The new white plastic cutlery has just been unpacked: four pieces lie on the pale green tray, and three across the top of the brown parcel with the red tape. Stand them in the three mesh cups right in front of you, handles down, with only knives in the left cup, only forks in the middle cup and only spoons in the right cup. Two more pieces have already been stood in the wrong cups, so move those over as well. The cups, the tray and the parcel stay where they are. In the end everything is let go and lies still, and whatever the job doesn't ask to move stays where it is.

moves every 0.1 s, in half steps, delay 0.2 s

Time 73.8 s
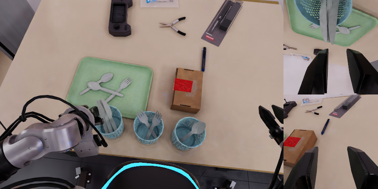C567 R588622293481533592597520513040e579622215 L467622289501584554402511485025e427587243

L502498500
hold
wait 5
L497502510497494492500
L494506523495488486500
L492514539490480477500
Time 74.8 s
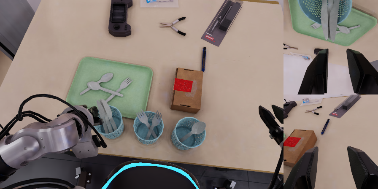C567 R588622293481533592597520513040e579622215 L467620289502585553402512485025e427587244

L489520547489474473500
L484522554489468473500
L482522556487466473500
L486526558487468475500
L484528558486466477500
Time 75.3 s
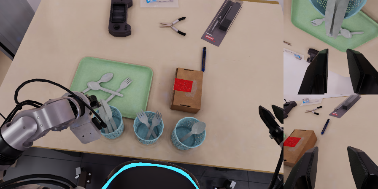C567 R588622293481533592597520513040e579622215 L466624297510588547409528468025e427592248

L490532555484468478500
L491534553484468480500e518522536
L495538551480466482500e524518540
L497538551480466484500
L505544546476466486500
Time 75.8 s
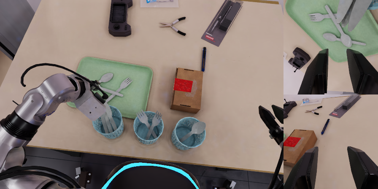C567 R588622293481533592597520513040e579622215 L465631309516591539426537444025e431600257

L503540546477466488500
L504540542475466493500
L502540538475466495500
L497544530474466501500
L498544522476470502500e546496533
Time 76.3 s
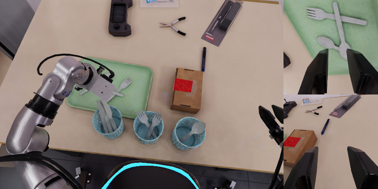C567 R588622293481533592597520513040e579622215 L468641319518595524447530421025e439605267

L495532515482478504500e533490523
L499524506488486503500
L502526502490492501500
L504520502492496501500
L506514503496498500500
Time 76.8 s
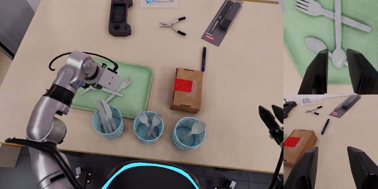C567 R588622293481533592597520513040e579622215 L467650322512599511462515409025e447606273

L504508504496498502500
L506506503
L504508504498498502500
L504508504498500502500
L504506504
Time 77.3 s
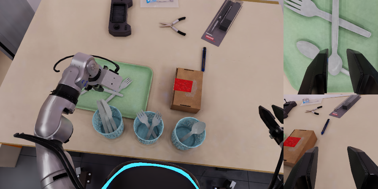C567 R588622293481533592597520513040e579622215 L467655321512599506466510406025e451607274

L501498506
L505492506
L507490505
L507490505e502486504
L503490506
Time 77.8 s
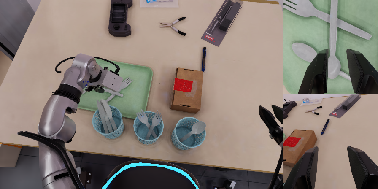C567 R588622293481533592597520513040e579622215 L467657321511599504467507406025e452608274

L504494504
hold
hold
hold
L502524504500498500500
